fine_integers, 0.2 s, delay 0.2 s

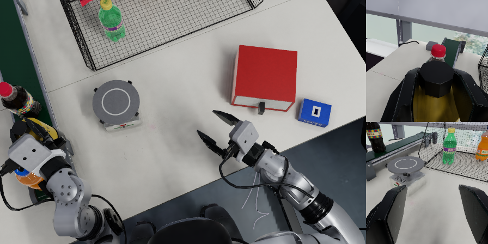R 285 -109 164, 79 60 -11, 60 -80 -1, 54. L 345 258 252, 88 47 -11, 48 -87 8, 30. Camera 78 4 941, 28 -7 -96, -25 -97 0
28472,-10923,16364,-19564,-6526,-17558,5359,34502,25770,25170,-20645,-6050,-18935,2989

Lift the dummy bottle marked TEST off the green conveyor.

28457,-10919,16352,-19561,-6529,-17550,5528,33283,23869,26531,-22640,-3187,-21679,0
